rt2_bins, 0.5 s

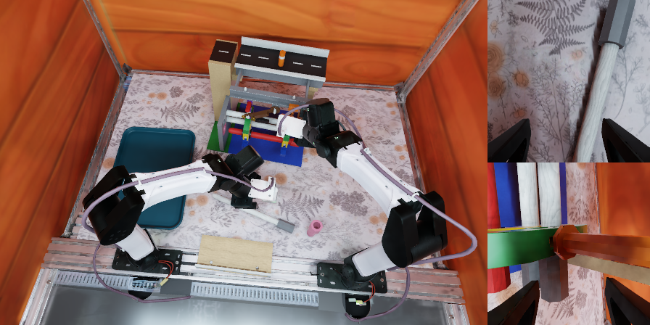R 419 -130 186, 73 19 -65, 68 -10 73, 50. L 196 -7 86, 4 -47 -88, -99 9 -9, 55. Camera -135 19 940, 47 2 -88, 8 -100 2

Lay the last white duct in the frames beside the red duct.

0 131 130 128 129 128 129 110 115 108 122 146 136 99 98
